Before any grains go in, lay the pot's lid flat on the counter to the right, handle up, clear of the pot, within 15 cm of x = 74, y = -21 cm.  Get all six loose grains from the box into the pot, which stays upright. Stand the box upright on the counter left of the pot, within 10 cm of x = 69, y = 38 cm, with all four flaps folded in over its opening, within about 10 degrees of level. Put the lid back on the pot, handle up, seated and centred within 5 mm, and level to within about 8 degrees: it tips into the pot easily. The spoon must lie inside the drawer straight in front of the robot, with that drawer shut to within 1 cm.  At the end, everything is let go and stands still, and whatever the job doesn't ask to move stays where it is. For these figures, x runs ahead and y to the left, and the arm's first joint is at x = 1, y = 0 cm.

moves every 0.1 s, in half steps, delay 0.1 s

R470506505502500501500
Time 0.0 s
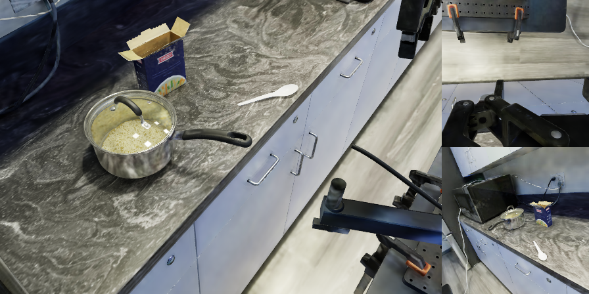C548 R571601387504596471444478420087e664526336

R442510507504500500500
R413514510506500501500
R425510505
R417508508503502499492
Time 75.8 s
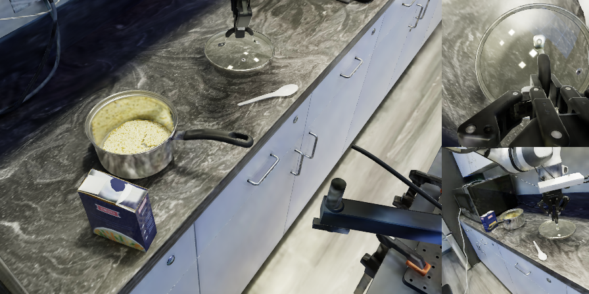C548 R511647469500600499513499401015e593544389

hold
hold
hold
hold
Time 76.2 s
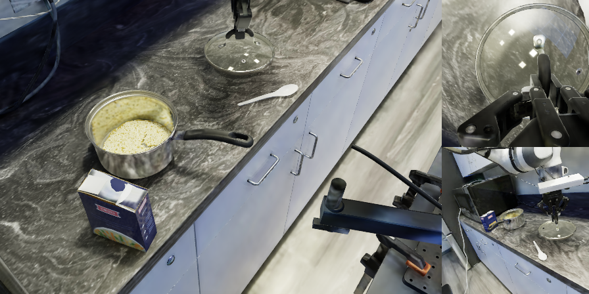C548 R511647469500600500513499401014e592544389

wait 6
R486490484500516500490
R472478467500532500490
R460468452501546498490
R457462441501550498490
R460458435499554497490
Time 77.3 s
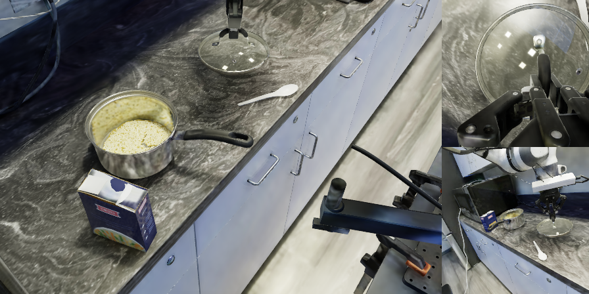C548 R505645465500600501494501400014e591544387

R467454435497554496490
R472452438497556496490
R474452438496556498490
R474454438496556498490
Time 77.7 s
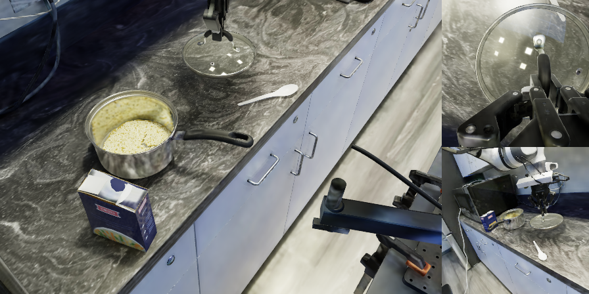C548 R497640457501600502467502406014e588544383

R473456436496556498490
R472460433495556497490
R470462432495556497490
R469466431495556497490
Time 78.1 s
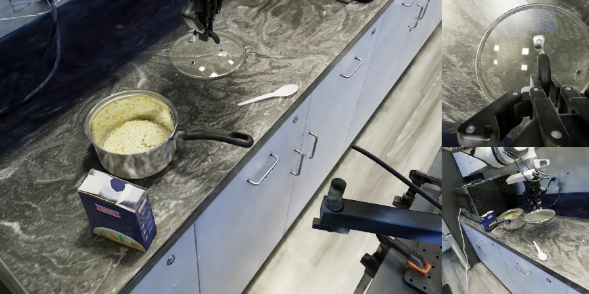C548 R491635448502600503442503418014e586543379

R466470432495556497490
R464474431495556497490
R461480429494556499490
R456486429494556499490
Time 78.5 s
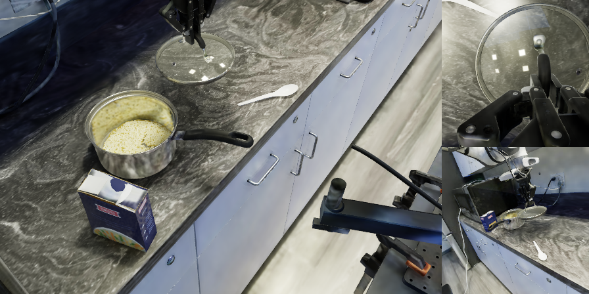C548 R484630439503600503422504437014e584544375

R454490430494556499490
R452496429495556497490
R452498429495556497490
R449500430495558497490
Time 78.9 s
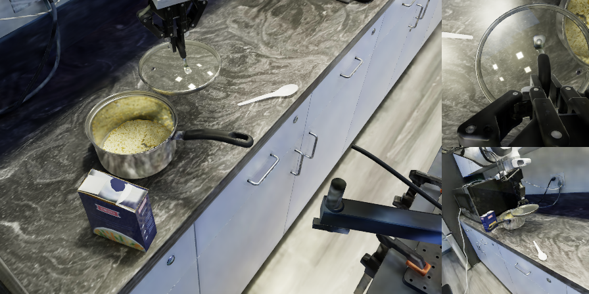C548 R477629429503600503408504462014e581546372

R449502430493558496490
R449502430492556498490
R448502432494556499490
R448502432495556497490
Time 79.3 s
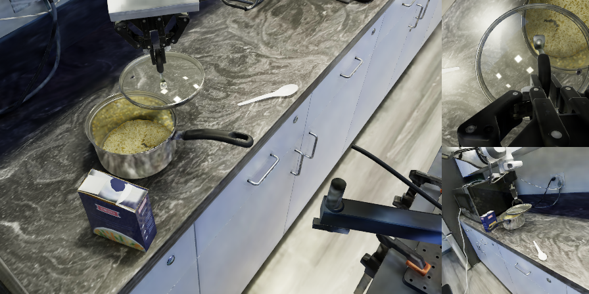C548 R469629419504600502401504489014e576549369

R450502432495554497490
R464502449493540496490
R469506456493538496490
R476508464493536496490
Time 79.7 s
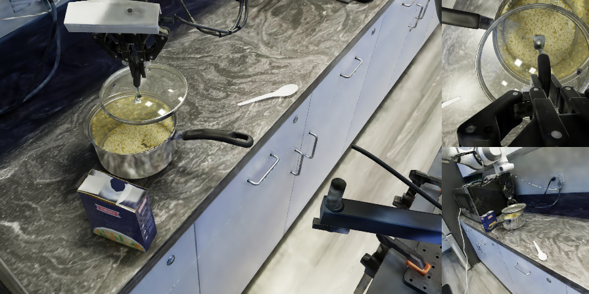C548 R462629410504600502401504512014e571554367

R477508467492536498490
R485506474494524499490
R491512479492516498490
R496516482492508498490
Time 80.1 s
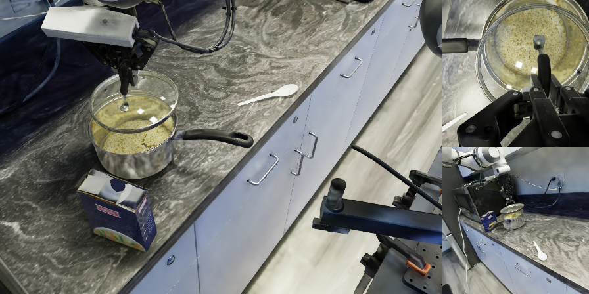C548 R458630407504600502403504526014e569557366

R500518484492506498490
R500520487492504498490
R499520486492504498490
R499520486494504499490
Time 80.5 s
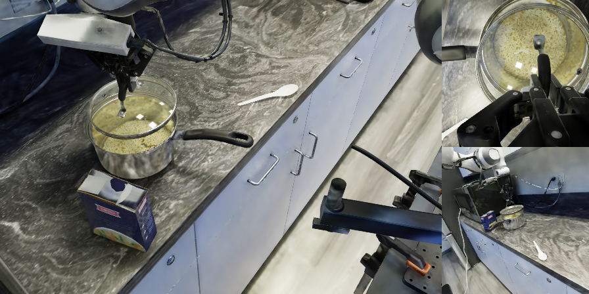C548 R458633405505600501404505528014e568559365

R496518486493504501490
R498512487493502501490
R498508492493502501490
R499504493493502501490
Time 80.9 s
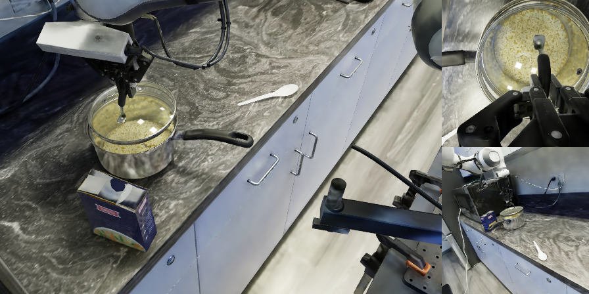C548 R458635404506600501404505528014e567560365

R498502495493502501490
R498502495493502501490
R501502494493502501490
R502502496493502501490
R504502497
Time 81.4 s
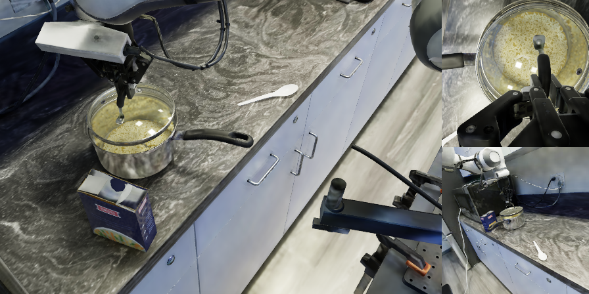C548 R457635404505600500404505529014e567560365

R504500497
R504500500
R504500500
R504500500
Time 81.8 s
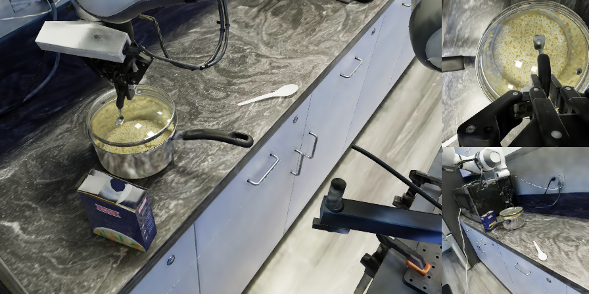C548 R457635404505600498405505530014e567560365

hold
hold
hold
hold
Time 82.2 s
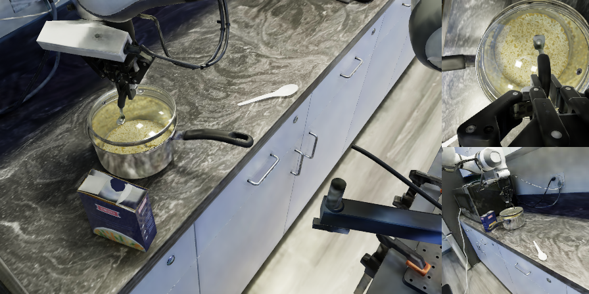C548 R457635404505600498405506530014e567560366

R500504496
R500510491
R500516491
R502522492
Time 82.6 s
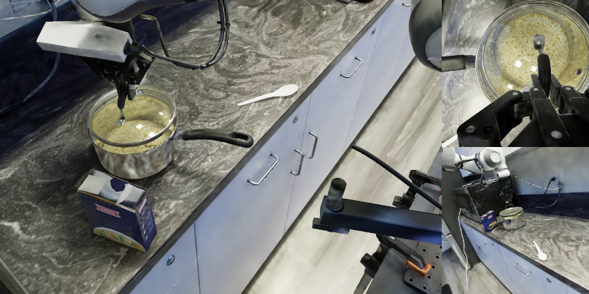C548 R457636403505600498404506529014e567560366

R503524495
R502526496
R496520498
R493516501
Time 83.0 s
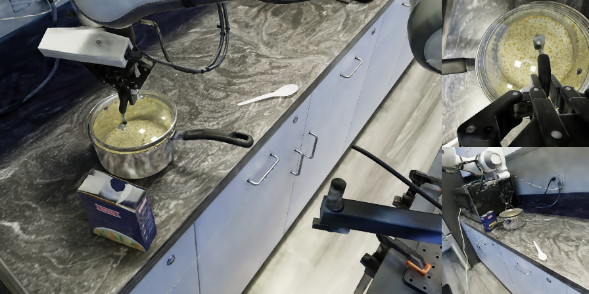C548 R458638403507600497405507529014e567561365

R488512501
R486510501
R487514502503500506490
R487518502503500511490
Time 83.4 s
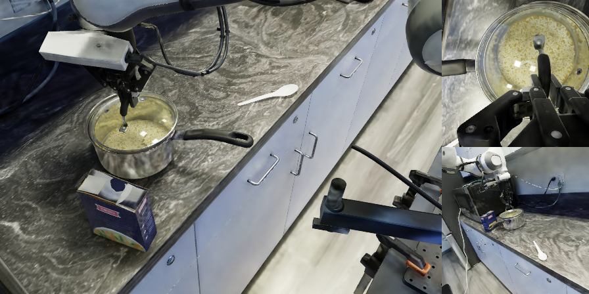C548 R458639403507600497405507529014e566561365

R492520502505500512490
R501524498505500512490
R507516495504500509490
R511508492503500506490
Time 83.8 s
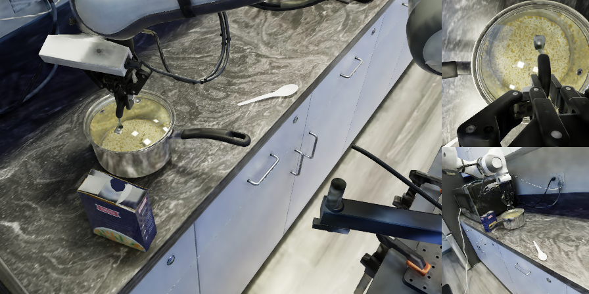C548 R455641404502600499404502529015e567561365

R514506491
R514508491
R514508491
R514508491
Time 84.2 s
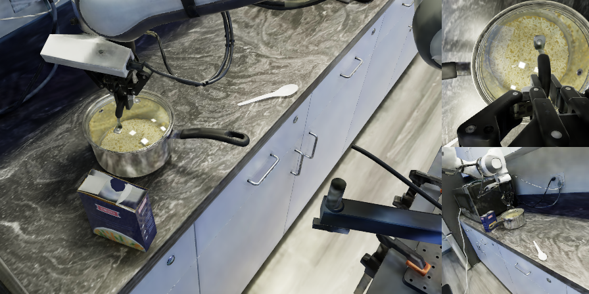C548 R455641404501600499404501529015e568559365

R514508491
R516510495
R516512500
R514512503
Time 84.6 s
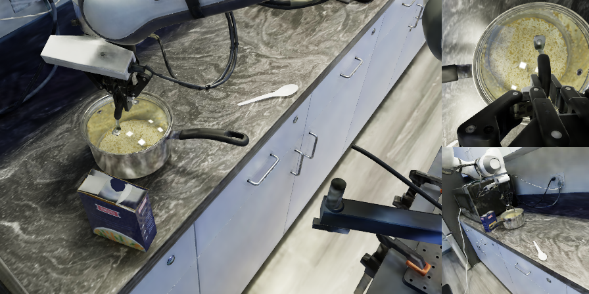C548 R455641402499600499404499529015e569557364

R513512505
R509512505
R506510506
R503510506
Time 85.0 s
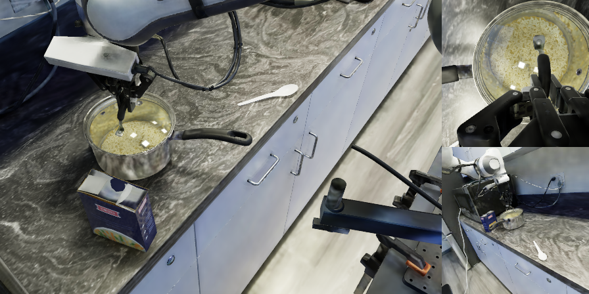C548 R457641402499600499404499529015e569556363

R502508505
R502506505
R500506504
R500506504
R501506503
R501506503
R501506503501500498529
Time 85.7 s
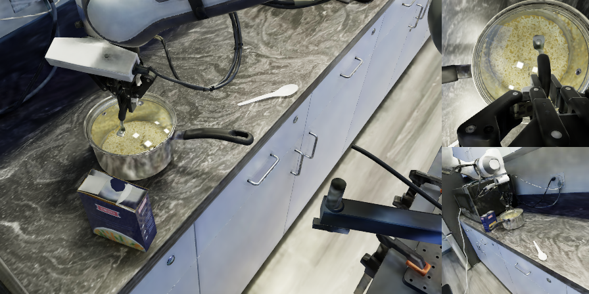C548 R457641402500600500404500529015e569556363

R501506503499500497529
R501506503498500499529
R494500499499500502520
R490492497498500504511
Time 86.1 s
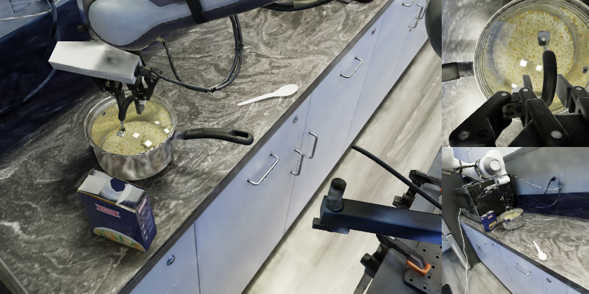C548 R458644403502600500404502529042e569556363

R488488496
R488488496
R489488494
R491492495
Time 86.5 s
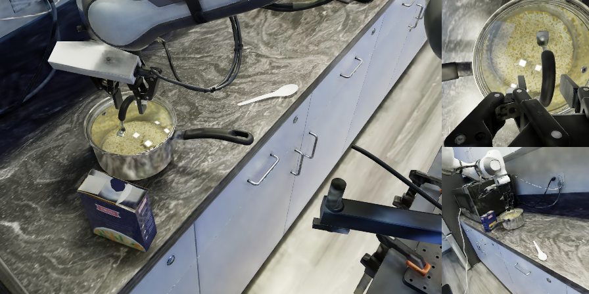C548 R457643403501600501404501529044e569556363

R496496495
R498500495
R498502495
R500502496
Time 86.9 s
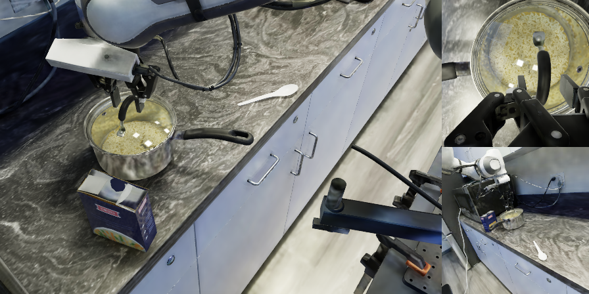C548 R457642403500600500404500529044e569556363

R503462499
R506422501
R536420508492502502500
R568430513486504504500
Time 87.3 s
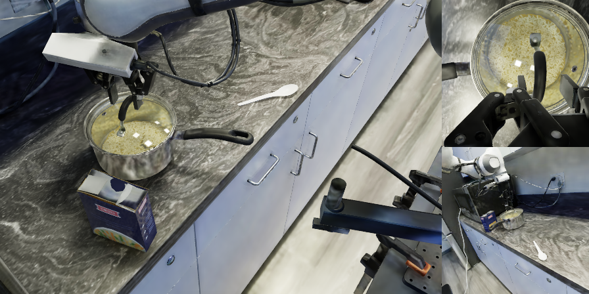C548 R456636403499600500404499529044e571554364

R591454517482506504500
R611486516478506504508
R620506514477506506508
R621518510477506508505
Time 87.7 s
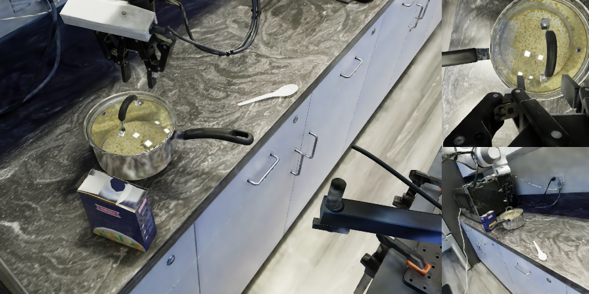C548 R467630407496599491405499533052e578546366

R601518502483504507500
R600516499483504507504
R601514497482506508500
R607516503481506510500
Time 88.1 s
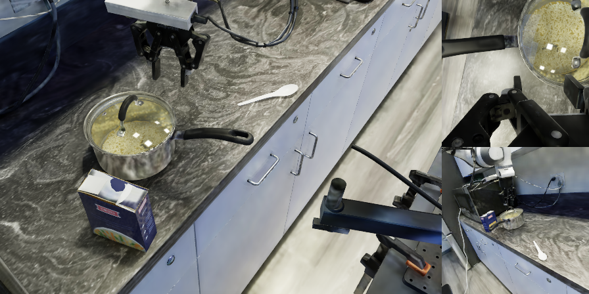C548 R479633410493598481406500535056e587538367

R593512504485506510500
R598512507484506509500
R598512507484506509500
R604514508481506510500
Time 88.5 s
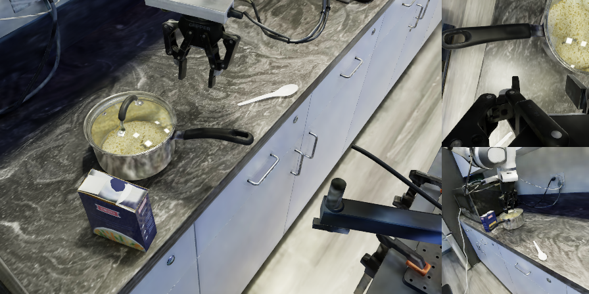C548 R491635412489595473408500538056e595533368

R588512509486506509500
R592512510486506509508
R595514510485506510508
R603516512483508511506
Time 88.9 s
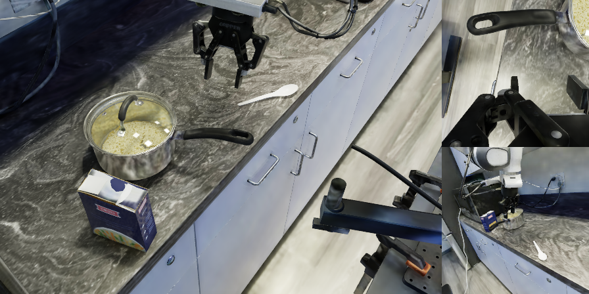C548 R503637414484592465409500540064e601530369

R587514510486508509500
R590520510484508509505
R589526502482508508505
R598534500479508509500
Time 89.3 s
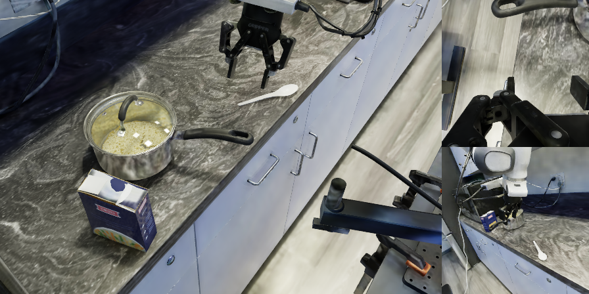C548 R514640416479588458410499544069e606528370

R584528500482506508500
R582536496493506512500
R577542491502508517500
R576548489508510518500
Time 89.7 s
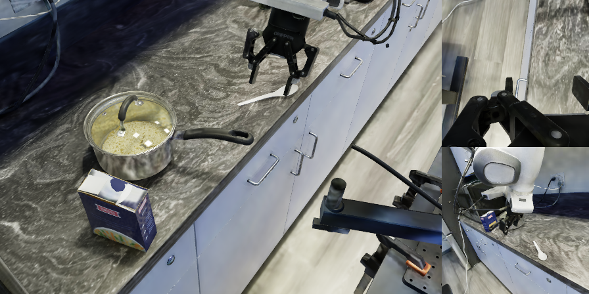C548 R525647418473584453412497547069e610527371

R577558482518510521508
R576566481524512522508
R572566480526510523506
R568570475529510522500
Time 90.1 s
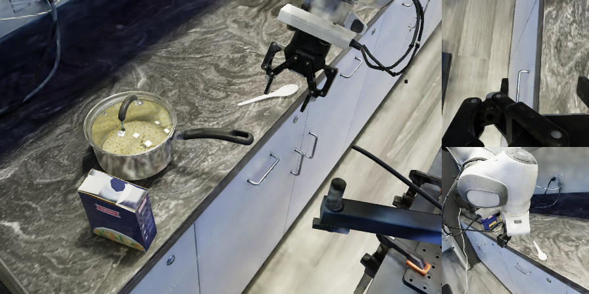C548 R533657417461584463415483550077e614525370

R560574473530510520500
R555578473530510520500
R544558478523506512500
R542562481523506512508
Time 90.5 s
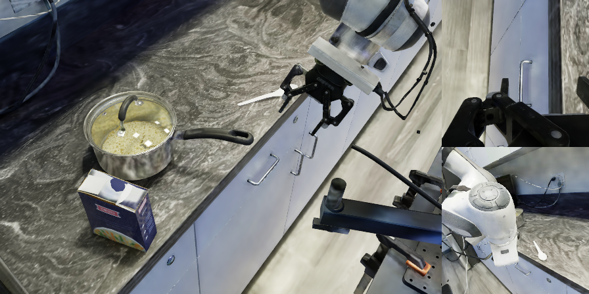C548 R540668413449583476421467552077e615525368

R539570487526506514508
R539586487530508516506
R538574488523504508500
R531582494520504504500
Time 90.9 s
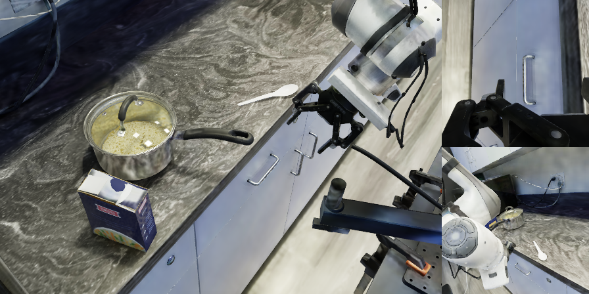C548 R543677410440579488428453551085e611527370

R516586500518504505500
R506588501516504508500
R493598505510502507500
R483600511507500504500
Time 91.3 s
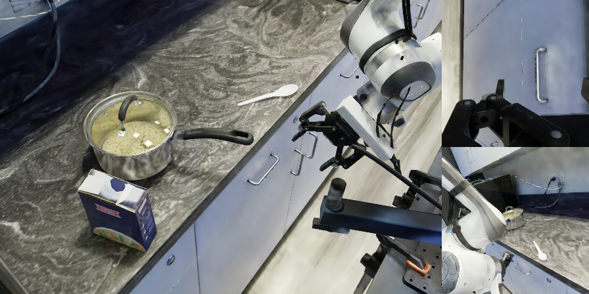C548 R545687408436576495432446549085e602531374

R476596519504500502500
R481576519
R482566517
R484556517502500501500
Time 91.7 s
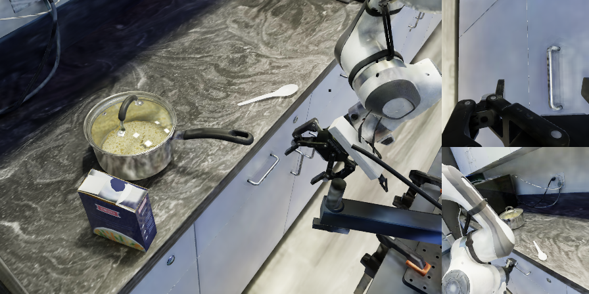C548 R541698409434575496433444549085e593538379

R484550517
R488544514e460540515
R492540514e465536511
R494536511
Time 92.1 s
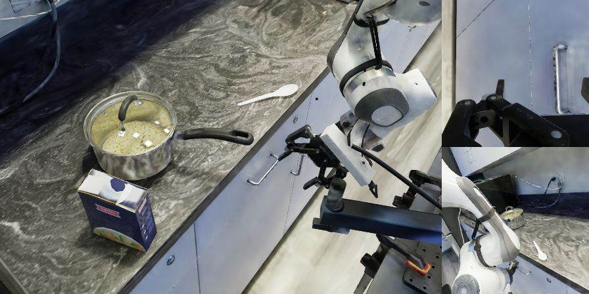C548 R538703410433574496434443549085e588543381

R497532510
R497530510503500499500
R496530507
R499526506
